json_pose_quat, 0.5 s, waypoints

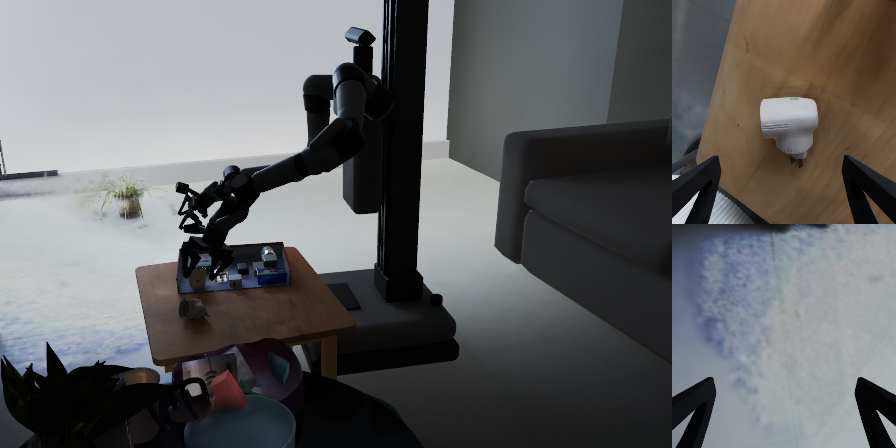R 600 -281 37, 76 -14 -64, 0 -98 22, 89. L 558 376 113, 41 5 -91, -79 -48 -38, 78. Base. Camera 572 1972 820, -21 -91 -34, -97 23 0
{"right": {"position": [0.600, -0.281, 0.037], "rotation": [0.099, 0.904, 0.046, 0.414], "gripper": 0.089}, "left": {"position": [0.558, 0.376, 0.113], "rotation": [0.127, -0.845, 0.491, -0.166], "gripper": 0.078}, "base": [0.000, 0.000, 0.000]}

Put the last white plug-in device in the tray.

{"right": {"position": [0.599, -0.281, 0.037]}, "left": {"position": [0.566, 0.380, 0.074], "rotation": [0.126, -0.846, 0.492, -0.163]}, "base": [0.000, 0.000, -0.001]}
